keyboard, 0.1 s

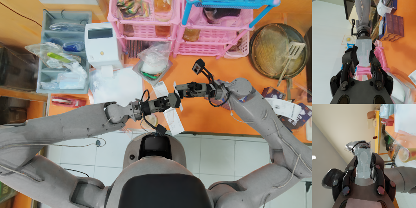R 86 616 119, -100 0 3, -1 98 -18, 37. L 85 606 69, 97 5 23, -1 98 -18, 31. Camera 931, 0 100 10, 100 0 0

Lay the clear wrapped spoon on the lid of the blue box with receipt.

R> x12 L> x6
